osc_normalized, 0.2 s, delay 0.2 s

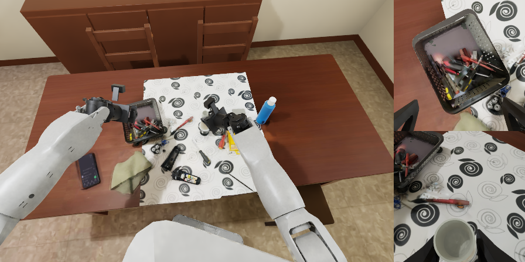R 577 170 164, 34 71 -62, 90 -44 -1, 37. L 457 484 230, 49 7 -87, 14 -99 -1, 89. Base. Head 17 63. Camera 139 76 920, 43 13 -89, 30 -95 0

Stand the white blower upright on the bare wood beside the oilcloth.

[0.024, -0.052, 0.228, 0.018, -0.007, -0.025, 1.00, 0.000, 0.000, 0.000, 0.000, 0.000, 0.000, -0.97, 0.000, 0.000, 0.000, 0.000, 0.000]
